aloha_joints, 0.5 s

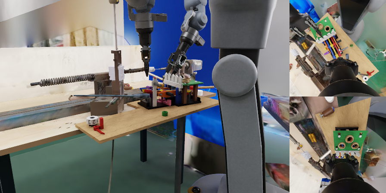R joints -120 -69 39 133 -77 -18 -21, 312 -90 142, 31 42 -86, -82 58 -1, 48. L joints -20 -47 66 -115 9 9 76, 349 76 164, -1 -10 -99, -44 89 -9, 0. Camera -71 926 307, 44 -86 -25, -89 -45 0
[-0.345, -0.819, 1.148, -2.006, 0.158, 0.162, 1.324, 0.00, -2.089, -1.209, 0.678, 2.324, -1.336, -0.322, -0.368, 0.46]

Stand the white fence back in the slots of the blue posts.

[-0.345, -0.819, 1.149, -2.006, 0.158, 0.162, 1.324, 0.00, -2.095, -1.209, 0.679, 2.315, -1.334, -0.321, -0.359, 0.61]
